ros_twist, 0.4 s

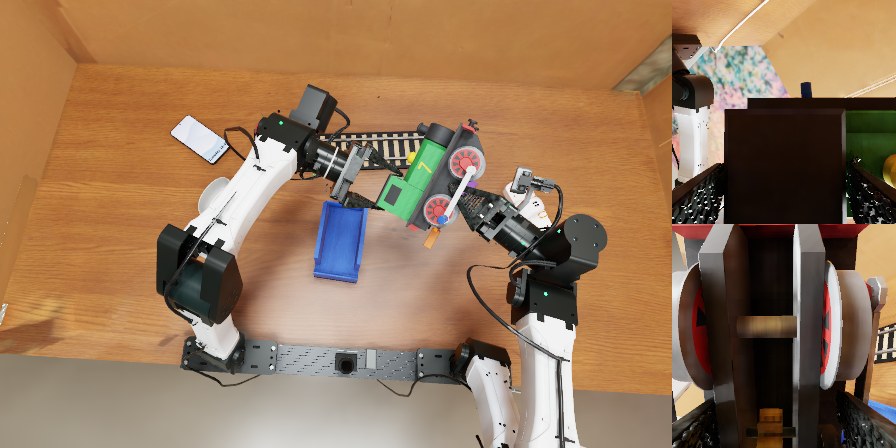R 286 -167 319, 65 76 -5, 37 -38 -85, 57. L 299 -51 283, -30 -92 -23, 77 -38 51, 62. Camera 28 31 901, 31 1 -95, 5 -100 1

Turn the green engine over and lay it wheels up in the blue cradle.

right_twist: {linear: {x: 0.003, y: 0.002, z: -0.004}, angular: {x: 0.00, y: 0.00, z: 0.00}}
right_gripper: {position: 0.058}
left_twist: {linear: {x: 0.000, y: 0.001, z: -0.002}, angular: {x: 0.01, y: 0.01, z: 0.01}}
left_gripper: {position: 0.044}
